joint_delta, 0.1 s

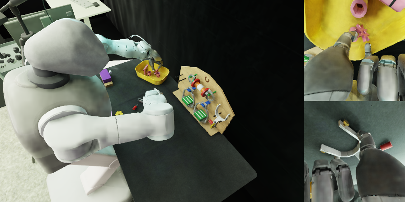R joints 94 -14 -36 79 -91 1 -14, 445 43 17, -1 -1 -100, -84 -55 1, 70, tips -59 -57 202, -58 -142 201, -27 -79 96, -7 -82 91, 12 -87 82. L joints 80 -31 -3 37 -96 14 0, 637 310 56, 0 -1 -100, 97 25 -1, 31, tips -51 75 195, -50 114 195, -26 79 97, -7 82 92, 11 86 82. Camera 86 -554 926, 32 54 -78, 86 -51 0

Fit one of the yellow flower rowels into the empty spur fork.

R500500500500500500500457t500500500i500500500 L528459506572504533472503t500501500i500499500m500500500l500500500
